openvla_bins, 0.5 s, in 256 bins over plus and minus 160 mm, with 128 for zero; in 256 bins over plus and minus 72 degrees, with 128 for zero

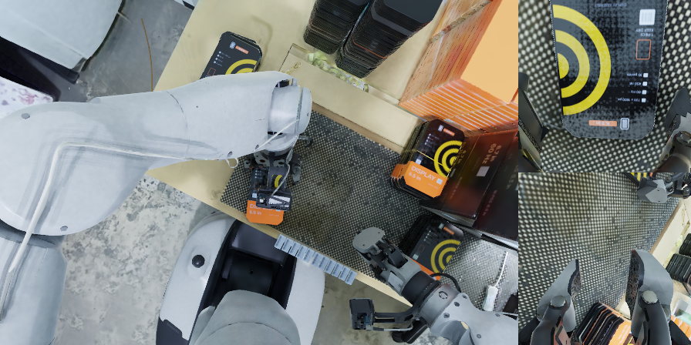R 204 139 587, -54 -47 70, -23 -72 -66, 41. L 28 -1 691, 1 42 91, -99 -11 6, 108. Camera 708, 0 3 -100

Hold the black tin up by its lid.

128 128 128 128 128 128 85 128 127 133 128 128 128 229
